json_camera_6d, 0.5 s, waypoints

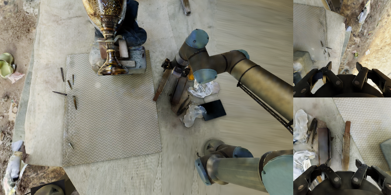R 146 -140 784, -16 24 96, -92 -40 -5, 88. L -601 93 335, -22 -26 94, -97 20 -17, 88. Camera 820, 11 -21 -97
{"right": {"position": [0.146, -0.140, 0.784], "rotation": [-0.371, 0.883, -0.286, -0.915, -0.400, -0.046], "gripper": 0.088}, "left": {"position": [-0.601, 0.093, 0.335], "rotation": [0.140, 0.946, 0.292, -0.966, 0.195, -0.169], "gripper": 0.088}}

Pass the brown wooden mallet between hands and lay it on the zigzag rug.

{"right": {"position": [0.126, -0.130, 0.799], "rotation": [-0.397, 0.870, -0.291, -0.908, -0.418, -0.009], "gripper": 0.088}, "left": {"position": [-0.601, 0.093, 0.335], "rotation": [0.140, 0.946, 0.292, -0.966, 0.195, -0.169], "gripper": 0.088}}
